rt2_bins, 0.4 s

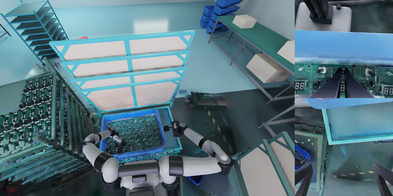R 314 -298 212, 3 -2 -100, 100 0 3, 89. L 226 190 32, -57 -3 -82, -8 100 2, 5. Camera -76 -41 1218, 61 -3 -79, -8 -100 -2

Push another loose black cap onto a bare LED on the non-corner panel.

0 128 128 128 128 128 128 2 129 128 124 128 128 128 252
